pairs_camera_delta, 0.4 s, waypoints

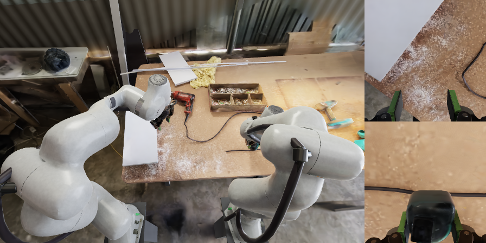R 425 142 1132, 1 56 83, 99 -14 8, 54. L -100 14 1007, -4 50 87, 69 -61 38, 60. Camera 1112, -3 -55 -84

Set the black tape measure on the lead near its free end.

R: position x=-22 y=+1 z=-3 rotation rx=+0.8 ry=+1.0 rz=+0.2 grip=-41 | L: position x=+0 y=+0 z=+0 grip=-1
